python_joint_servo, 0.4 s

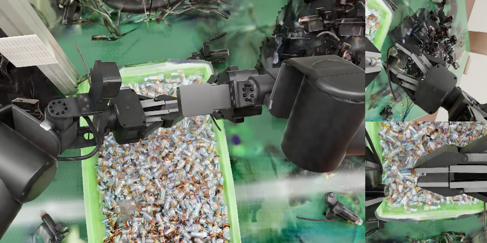R joints -53 -44 72 -138 -7 82 37, 376 -70 180, 30 29 -91, 95 -4 30, 38. L joints -14 43 -32 -119 38 36 -39, 357 7 203, 9 -92 -37, -95 -19 25, 13. Camera 159 29 860, 25 -4 -97, -16 -99 0
right.servo_j([-0.926, -0.765, 1.251, -2.412, -0.125, 1.429, 0.649])
right.gripper.move(0.038)
left.servo_j([-0.241, 0.749, -0.561, -2.079, 0.670, 0.629, -0.689])
left.gripper.move(0.013)

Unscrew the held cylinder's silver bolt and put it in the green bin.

right.servo_j([-1.158, -0.572, 1.368, -1.928, -0.122, 1.268, 0.792])
right.gripper.move(0.000)
left.servo_j([-0.303, 0.786, -0.634, -2.153, 0.618, 0.835, -0.621])
left.gripper.move(0.000)
